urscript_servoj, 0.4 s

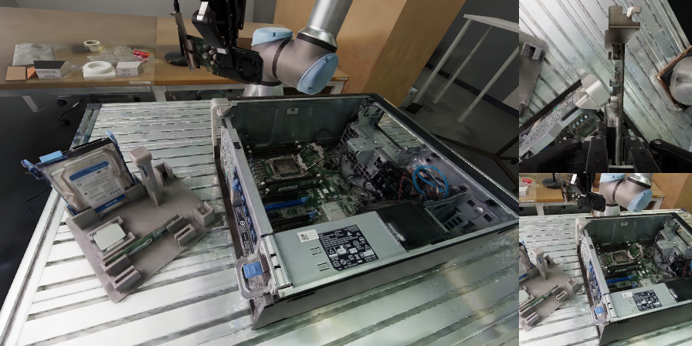R joints 30 -108 114 -83 -90 -109, 182 266 273, -20 -11 -97, -61 -76 21, 16. Camera 270 684 415, -28 -63 -72, -95 29 12
servoj([0.5311, -1.8901, 1.9890, -1.4450, -1.5625, -1.9021])
rq_move(209)

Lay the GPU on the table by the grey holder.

servoj([0.1372, -1.8498, 1.9749, -1.3480, -1.6004, -1.7294])
rq_move(255)
